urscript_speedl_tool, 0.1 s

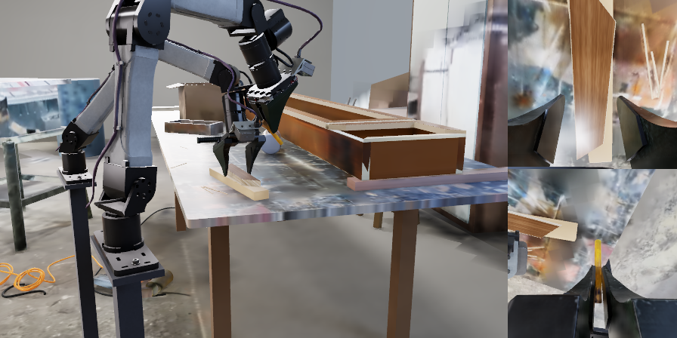R 42 147 1059, 38 88 29, 59 1 -81, 7. L -45 290 1239, 13 93 -36, -93 -1 -36, 62. Camera 331, 0 23 97, 100 1 0

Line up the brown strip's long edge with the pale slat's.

speedl(in_tool([-0.004, 0.001, -0.001, 0.00, 0.00, 0.00]), a=5) # right
rq_move(255) # right
speedl(in_tool([0.000, 0.000, 0.000, 0.02, 0.02, 0.02]), a=5) # left
rq_move(71) # left
